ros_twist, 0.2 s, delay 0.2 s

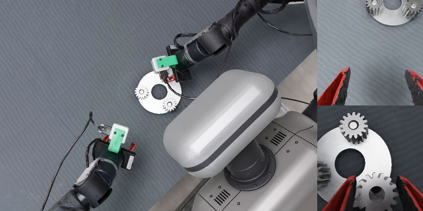R 349 -96 58, 26 49 -83, 88 -47 0, 42. L 282 142 123, 25 -50 -83, -89 -45 0, 62. Camera 151 125 1207, 12 -12 -99, -69 -72 0

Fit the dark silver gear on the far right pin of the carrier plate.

right_twist: {linear: {x: 0.001, y: 0.000, z: -0.007}, angular: {x: 0.00, y: 0.00, z: 0.00}}
right_gripper: {position: 0.000}
left_twist: {linear: {x: 0.000, y: 0.000, z: 0.000}, angular: {x: 0.00, y: 0.00, z: 0.00}}
left_gripper: {position: 0.063}
